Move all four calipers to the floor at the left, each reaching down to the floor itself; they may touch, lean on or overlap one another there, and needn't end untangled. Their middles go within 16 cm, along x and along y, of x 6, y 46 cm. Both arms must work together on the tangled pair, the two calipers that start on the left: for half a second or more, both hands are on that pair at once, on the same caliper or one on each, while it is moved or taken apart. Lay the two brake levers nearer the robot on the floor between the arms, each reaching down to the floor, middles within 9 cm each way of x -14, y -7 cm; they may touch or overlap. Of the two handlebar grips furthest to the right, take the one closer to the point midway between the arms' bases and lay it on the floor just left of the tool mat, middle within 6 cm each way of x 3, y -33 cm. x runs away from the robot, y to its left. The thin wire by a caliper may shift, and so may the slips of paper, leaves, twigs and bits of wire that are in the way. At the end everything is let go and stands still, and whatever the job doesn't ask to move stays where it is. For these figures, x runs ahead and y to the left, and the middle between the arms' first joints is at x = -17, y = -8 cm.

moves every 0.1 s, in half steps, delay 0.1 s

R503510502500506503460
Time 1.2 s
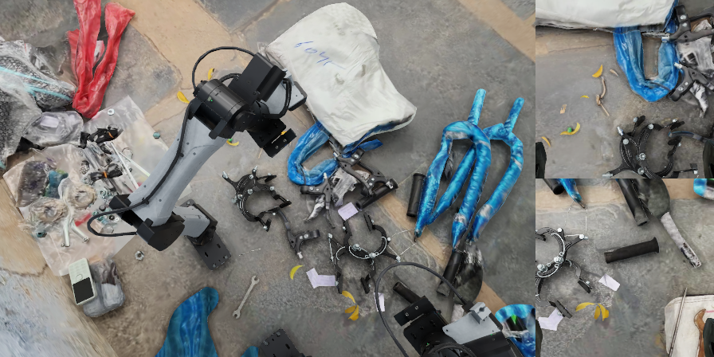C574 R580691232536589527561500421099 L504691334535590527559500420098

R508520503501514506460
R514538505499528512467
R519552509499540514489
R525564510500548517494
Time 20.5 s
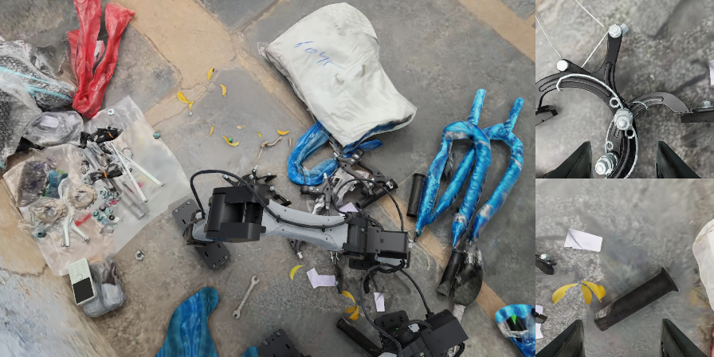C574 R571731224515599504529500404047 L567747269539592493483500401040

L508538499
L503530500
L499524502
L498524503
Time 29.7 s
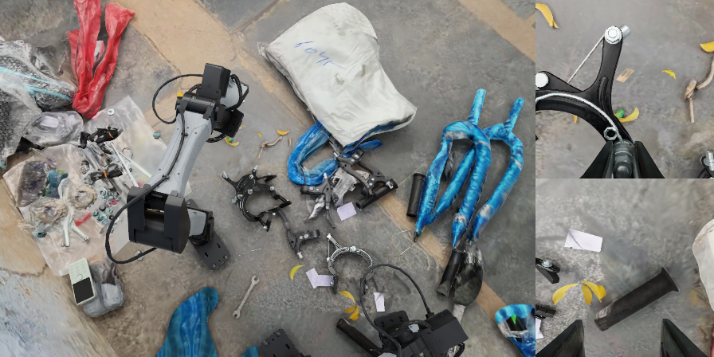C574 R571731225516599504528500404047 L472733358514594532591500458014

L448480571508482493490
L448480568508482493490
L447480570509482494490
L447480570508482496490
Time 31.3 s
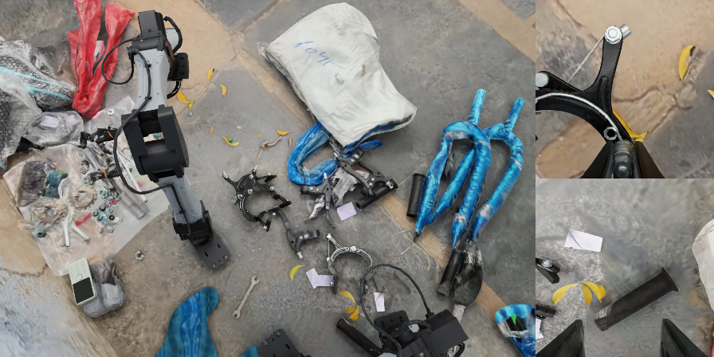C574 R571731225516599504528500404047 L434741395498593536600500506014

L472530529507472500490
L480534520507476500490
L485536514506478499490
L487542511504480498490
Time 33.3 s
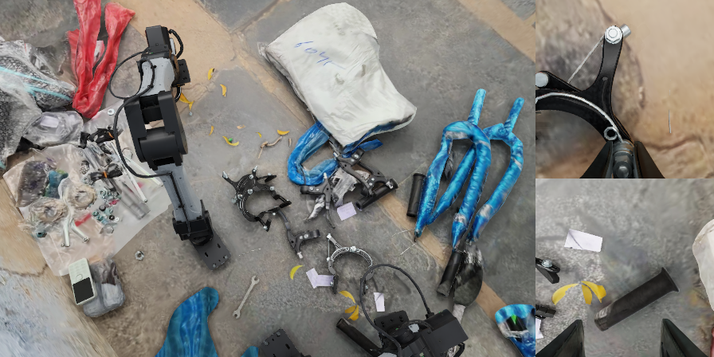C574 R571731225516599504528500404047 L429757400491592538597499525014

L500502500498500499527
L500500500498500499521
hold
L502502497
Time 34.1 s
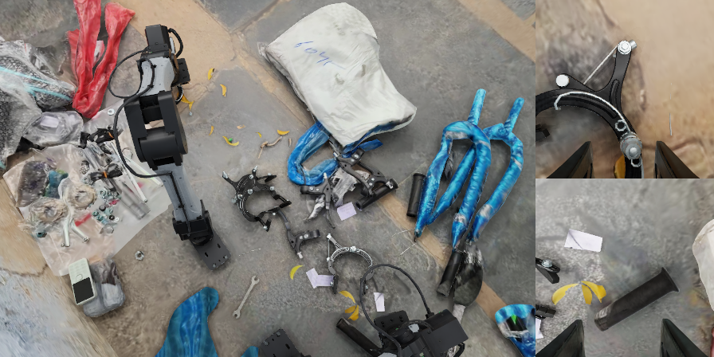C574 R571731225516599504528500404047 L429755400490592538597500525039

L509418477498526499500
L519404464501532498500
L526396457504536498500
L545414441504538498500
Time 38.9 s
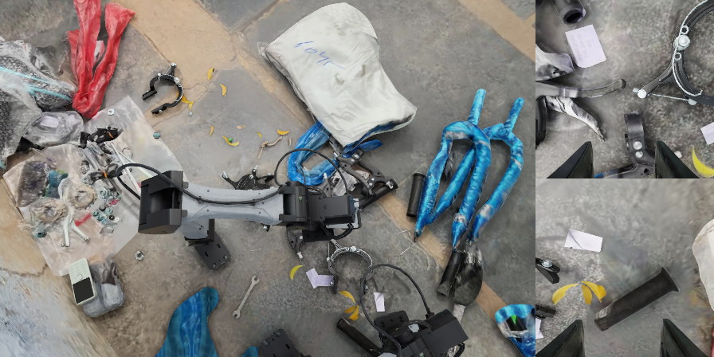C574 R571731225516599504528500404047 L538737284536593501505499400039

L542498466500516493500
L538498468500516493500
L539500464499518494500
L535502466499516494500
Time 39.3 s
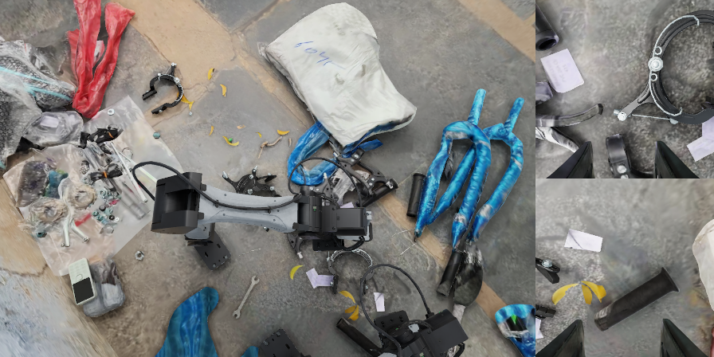C574 R571731225516599504528500404047 L544739280537593499499500400039

L527500473499514494500
L523496475499512494500
L521496478499512494500
L521496478498510496500
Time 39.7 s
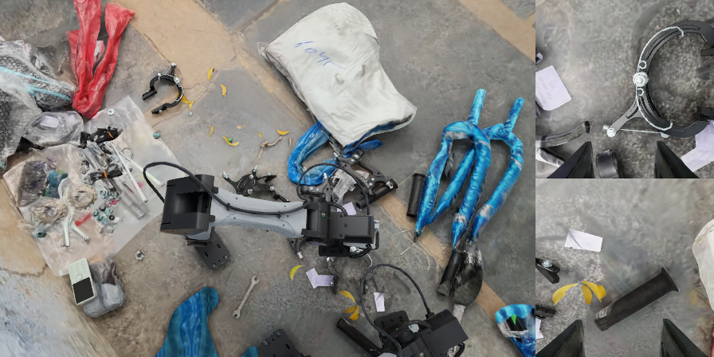C574 R571731225516599504528500404047 L548740277537593498494500400039

L518498479498510496500
L518498479498510496500
L513498479498510496500
L510496483498508496500
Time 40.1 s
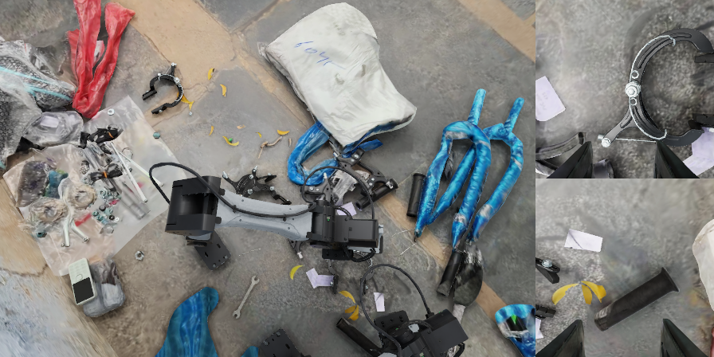C574 R571731225516599504528500404047 L549741275537593498492501400039

L508494486498506496500
L505492489498506496500
L507492490498506496500
L506494492498506496500
L506494492498506496500
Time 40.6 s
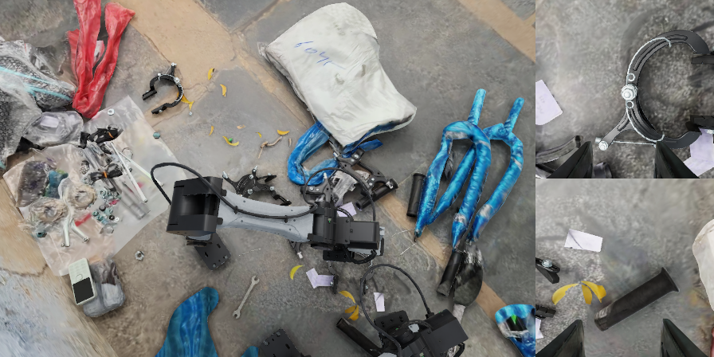C574 R571731225516599504528500404047 L550740275537593497491501400039

L504494491497504498500
L503496492
L501496496
hold
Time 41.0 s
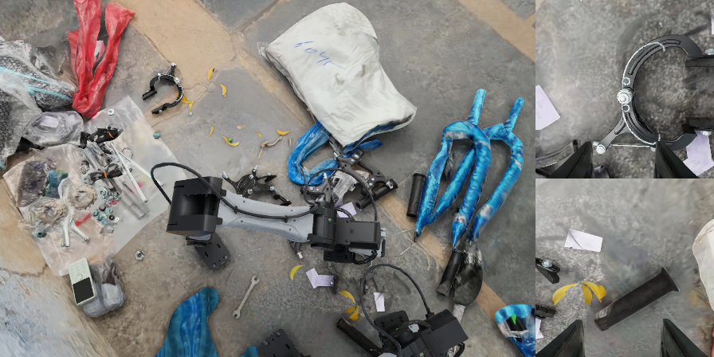C574 R571731225516599504528500404047 L551740274538592496489500401039

hold
hold
L504514501
L510528500
L517550500
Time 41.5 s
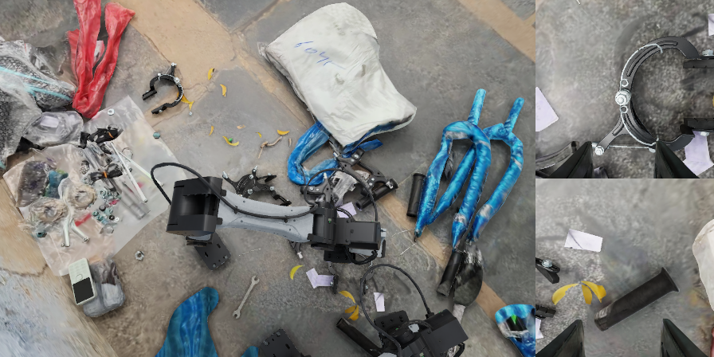C574 R571731225516599504528500404047 L551740274539592495489500401039

L519568501
L510562503
L510554503
L512544501
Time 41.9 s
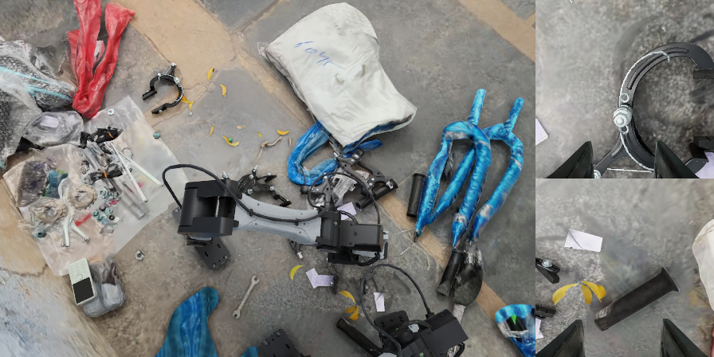C574 R571731225516599504528500404047 L554748273538592495489500401039

L512542501
L505546504
L499536504
L498532503
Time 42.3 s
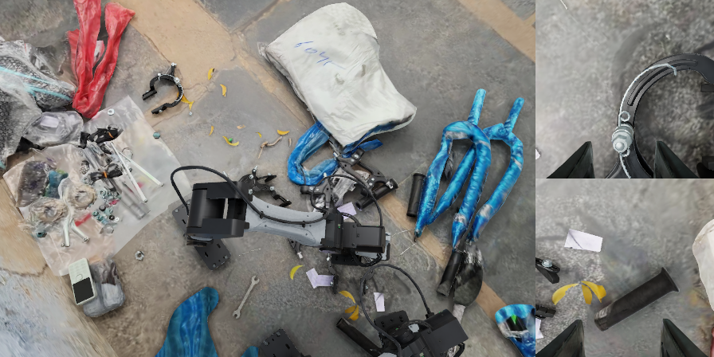C574 R571731225516599504528500404047 L557751273540592495488500401039

L498530503
L496534502
L495538504
L495538504
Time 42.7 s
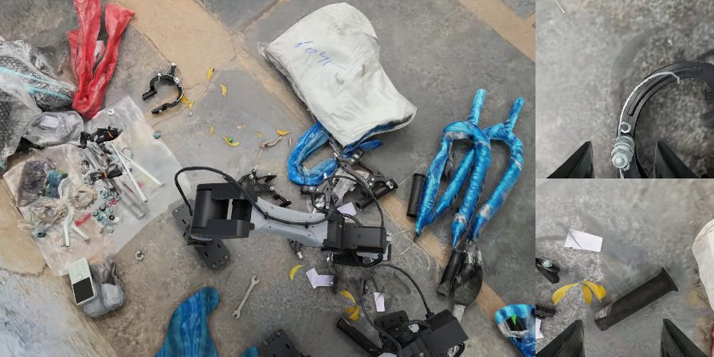C574 R571731225516599504528500404047 L559753273541591495488500401039

L492532504
L490526503
L489522505
L486522505
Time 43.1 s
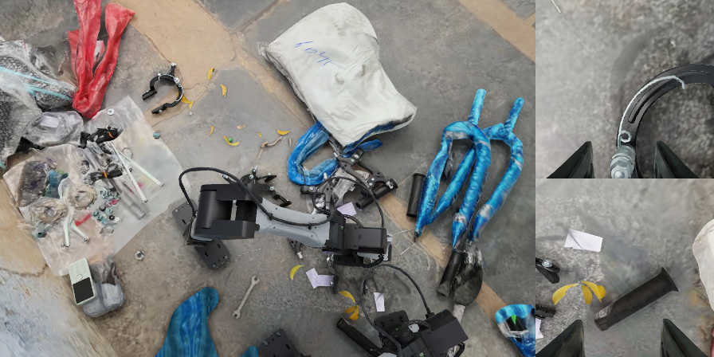C574 R571731225516599504528500404047 L559755273541591495488500401039

L486522505
L485522504
L488518503
L490512503
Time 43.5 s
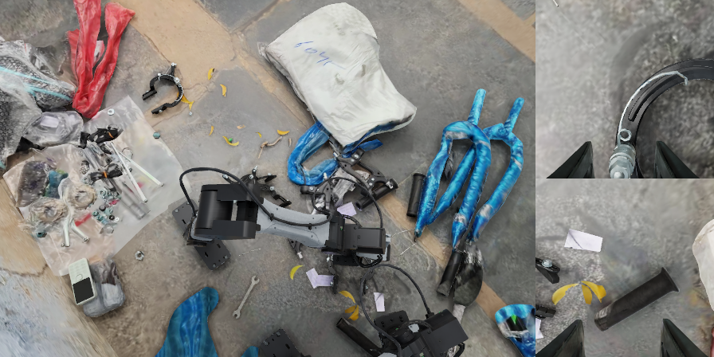C574 R571731225516599504528500404047 L558757273539592495488500401039

L496504502
hold
hold
hold
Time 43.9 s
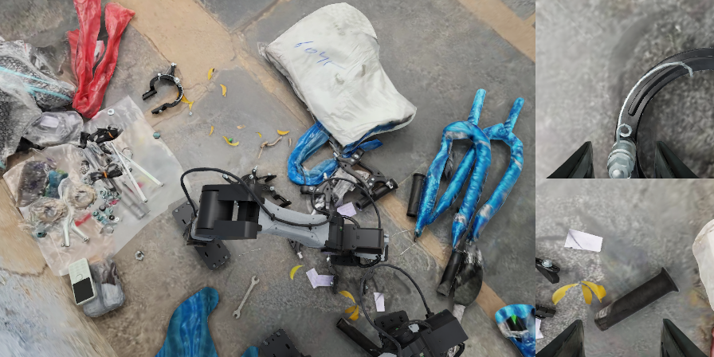C574 R571731225516599504528500404047 L558758273538592495488500401039

L502498501500500500460
L502498501500500500460
L502498501500500500482
L500498500500500500485
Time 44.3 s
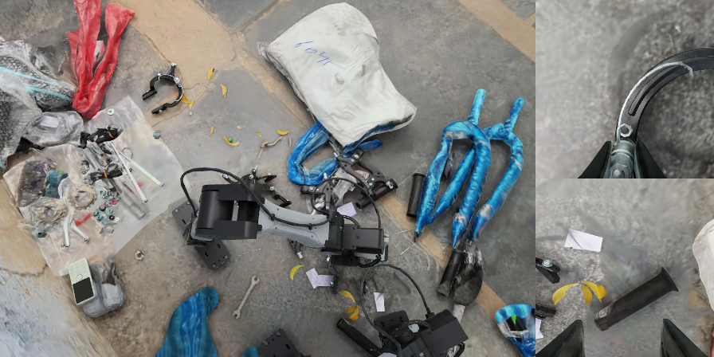C574 R571731225516599504528500404047 L558758273538592495488499401015

L500498500501500498485
L500498500501500498485
L502474501
L500450503
L502428501
L502412501
L502414501
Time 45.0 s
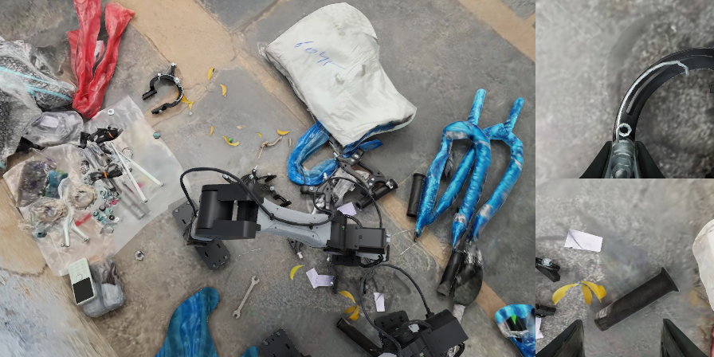C574 R571731225516599504528500404047 L557755273536593495488499401014

L504420501500500493487
L506436499499500492487
L508446499500500490487
L508452499498500489490
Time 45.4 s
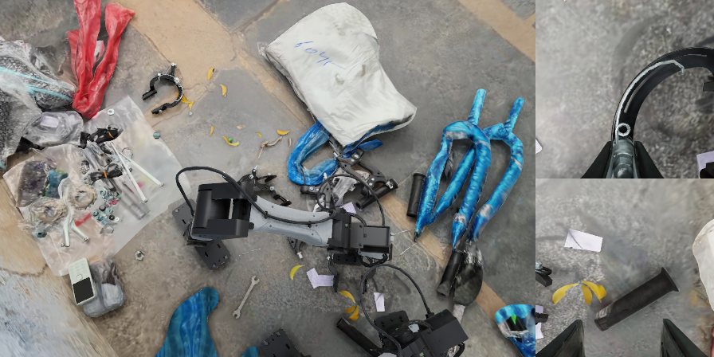C574 R571731225516599504528500404047 L556750273533594496488499401013

L513452499499500487490
L516450499498500486490
L517450497499500484490
L517454497498500486490
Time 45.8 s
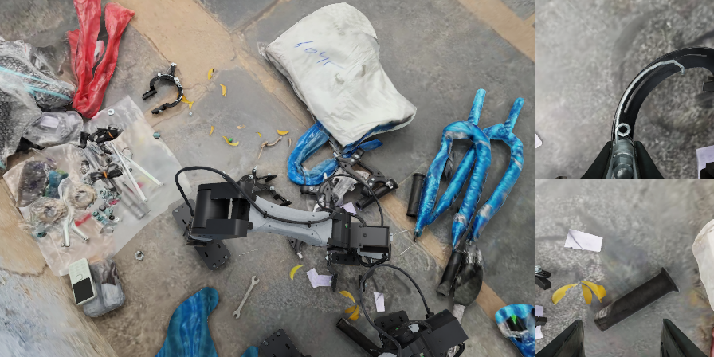C574 R571731225516599504528500404047 L556748273534594496488499401013

L514468498498500489490
L507488500
L503504500
L501508498
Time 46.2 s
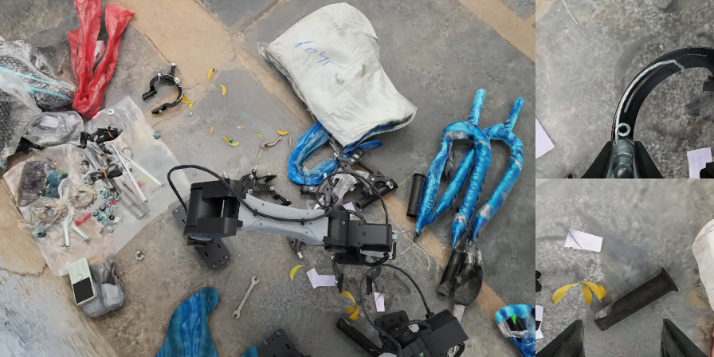C574 R571731225516599504528500404047 L558743273539592495488500401013

L500508500
L500508500
L500508500
L501508498
L501508498
L498508499
L498508499
L498508499
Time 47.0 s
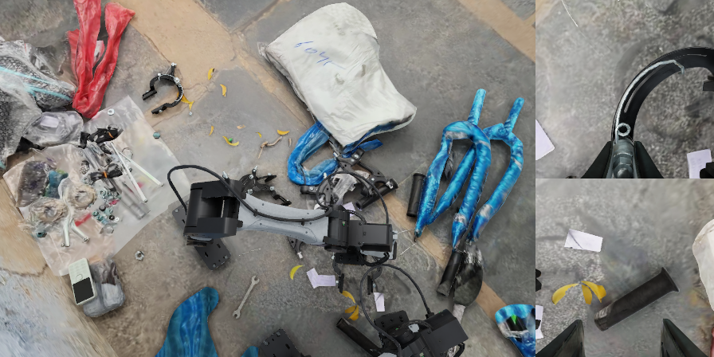C574 R571731225516599504528500404047 L558743273540592495488500401013

L496508499
L497508500
L487496515500496503490
L477484528500490503490
L463468547500484503490
L451450563502478501490
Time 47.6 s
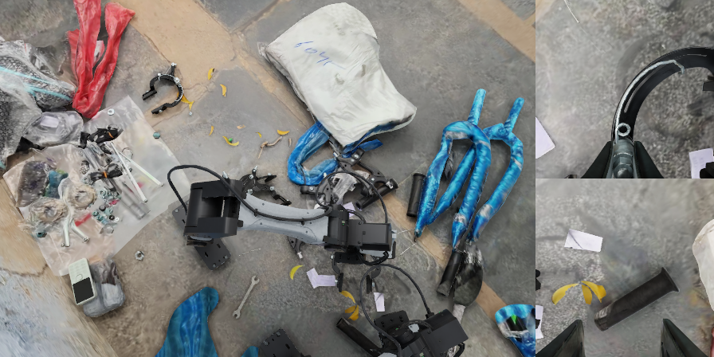C574 R571731225516599504528500404047 L557744274538592496490500401013

L443438572501474498490
L440438575500474497490
L435454576500472500490
L432468577500472503490
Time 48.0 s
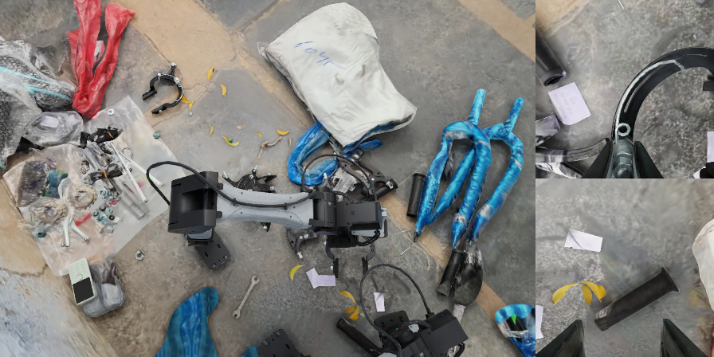C574 R571731225516599504528500404047 L551737285540592500501499400013

L430478575501474506490
L431480574500474503490
L433484575502476501490
L433486575502476501490
